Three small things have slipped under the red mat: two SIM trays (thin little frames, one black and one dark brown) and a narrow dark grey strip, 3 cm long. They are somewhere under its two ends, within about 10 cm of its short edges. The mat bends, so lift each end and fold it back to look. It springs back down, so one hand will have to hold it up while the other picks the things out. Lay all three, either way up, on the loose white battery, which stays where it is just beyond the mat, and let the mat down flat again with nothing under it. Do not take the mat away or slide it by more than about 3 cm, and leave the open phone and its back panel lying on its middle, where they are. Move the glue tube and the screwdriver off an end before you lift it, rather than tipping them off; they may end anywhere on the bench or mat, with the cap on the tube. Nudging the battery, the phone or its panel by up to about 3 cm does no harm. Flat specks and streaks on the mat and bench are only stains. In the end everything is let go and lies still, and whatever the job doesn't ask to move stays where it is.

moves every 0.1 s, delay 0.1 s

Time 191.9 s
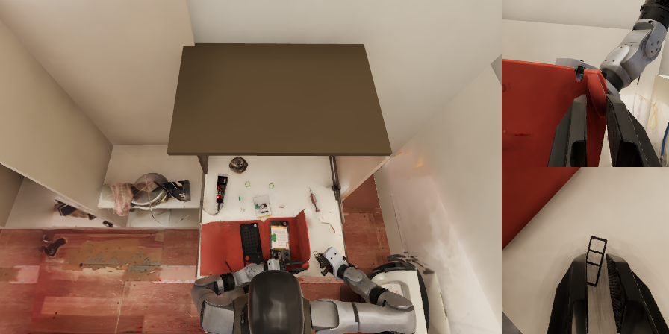C565 R564770284447568551573506568014e595696241 L546740268595474515514492401012e462743255

R503497498 L500506498
R504489499 L500506498
R502483499 L500506498
R496477503501501503500 L500506498
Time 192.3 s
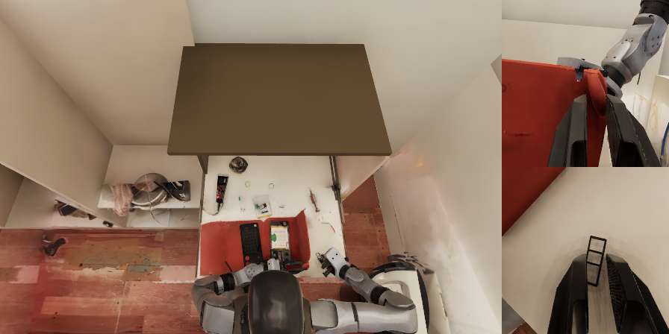C565 R567769283450572549573505568013e594693242 L546740268595474515514492401012e462743255

R494483504502501503500 L500506498
R496491503502501503500 L500506497
R496496502 L500506498
R498497503 L500506498
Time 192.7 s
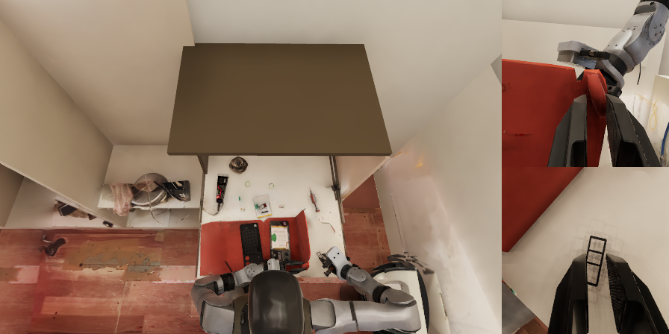C565 R566765283450571549574506567013e593688243 L546740268595474515514492401012e462743255

R498497503 L500506498
R499498503 L500506498
R499498503 L500507498
R499498502 L500506497
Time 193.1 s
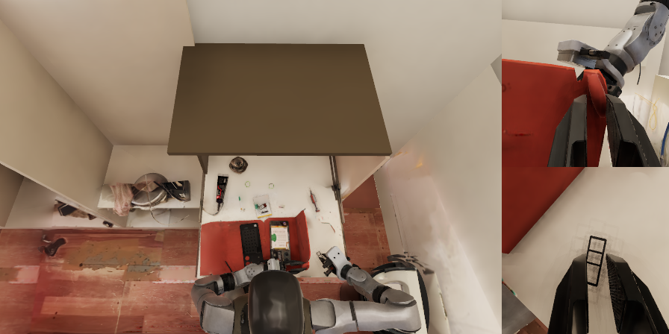C565 R566765283449571550574506567013e593688243 L546740268595474515514492401012e462743255

R499498502 L500506498
L500506498
L500506498
L500506498
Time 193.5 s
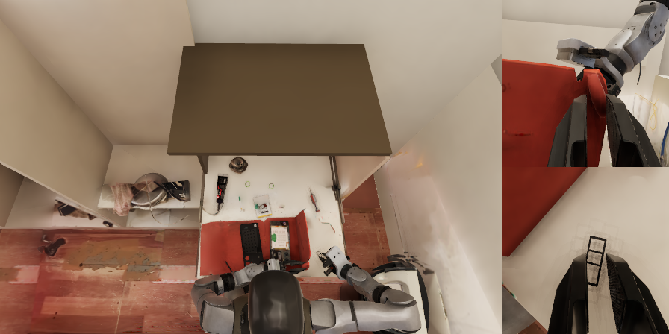C565 R566765284449570550574506567013e593688243 L546740268595474515514492401012e462743255

L500506498
R505493508500498500500 L500506498
R511486516500497500500 L500506498
R516483526500496499500 L500506497
R516483531499496499500 L500506497
R516483534499496500500 L500506498
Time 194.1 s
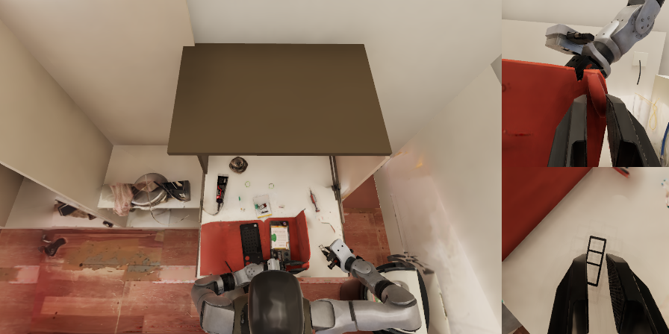C565 R568760290447569548571505571013e593686244 L546740268595474515514492401012e462743255

R511487536 L500506498
R507491539499499499500 L500506498
R504494541499499498500 L500506498
R506497527499499497500 L500506498
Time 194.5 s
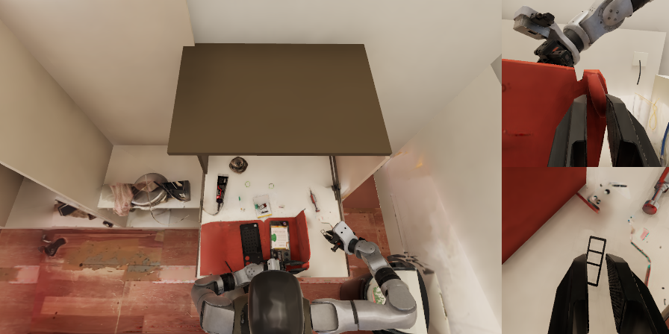C565 R569755304442567546567507573013e594693245 L546740268595474515514492401012e462743255

R507498526498500496500 L500506498
R505497532499500497500 L500506498
R502495541500499498500 L500506497
R507501524498501497500 L500506497
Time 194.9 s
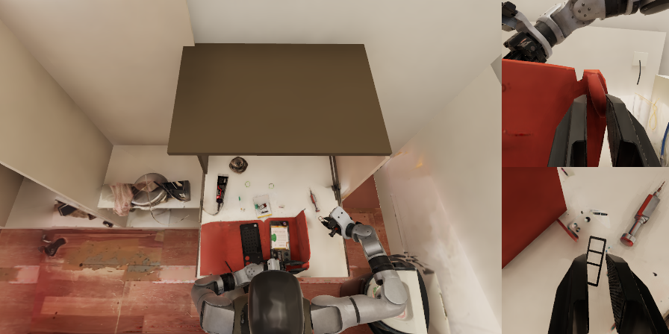C565 R568753316441567545565506576013e594702252 L546740268595474515514492401012e462743255

R506500524498501497500 L505506498499501507490
R501497530 L510505498499501512490
R498496529 L520506498499501518490
R504500517 L527507498499500521490
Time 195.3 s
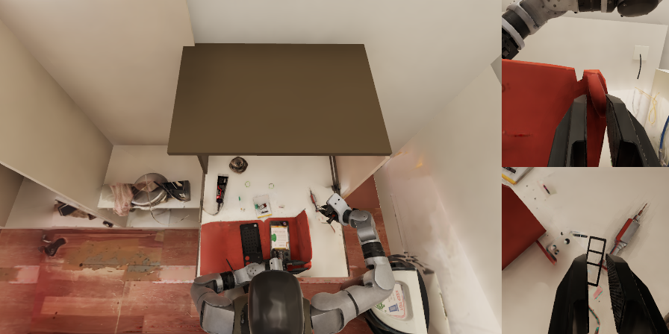C565 R567752326441568543564506576013e590707261 L548739268597481515513493401012e462742257

R503499509 L532510497498500522490
R499496509 L533512497498500523490
R498495508 L532514496498500523490
R497495509 L531516496498500523490e534497514
